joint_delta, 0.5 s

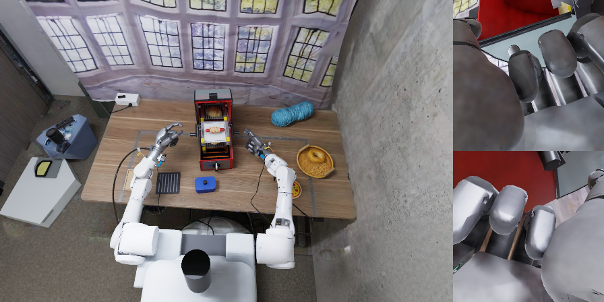R joints -45 -13 5 -92 59 -49 -8, 671 -146 176, 54 80 26, -38 -5 93, 51, tips -50 -135 238, -48 -199 239, -15 -137 142, 7 -135 145, 23 -142 130. L joints 53 27 6 -84 -38 -13 -21, 608 187 262, 23 -93 29, 95 14 -29, 39, tips -39 140 232, -38 188 232, -12 139 145, 10 140 147, 28 145 133. Camera -161 -49 1350, 52 0 -86, 4 -100 2

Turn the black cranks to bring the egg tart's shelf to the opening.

R500500500500500500500499i500500500 L552516481388357705614507t500499500i500501500m500500500
